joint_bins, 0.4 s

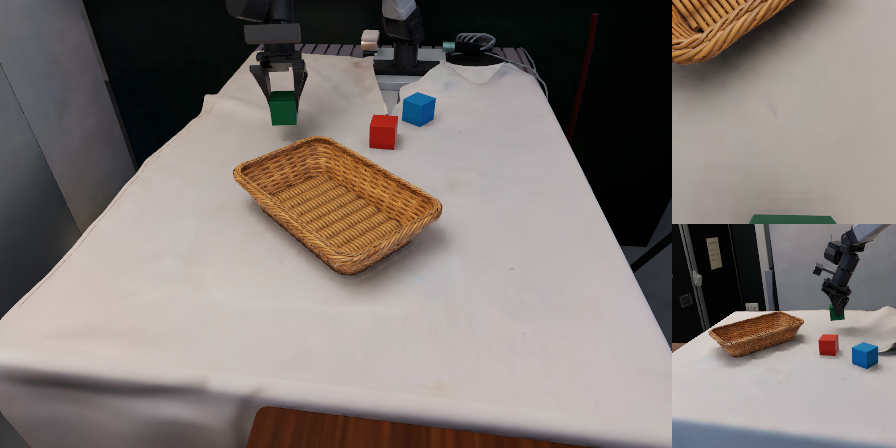R joints -36 115 86 -41 -20 -41, 366 -225 68, 47 8 -88, 16 -99 0, 44. Camera 1209 17 453, -77 -14 -62, -15 99 -3

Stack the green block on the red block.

154 95 104 129 143 165 101
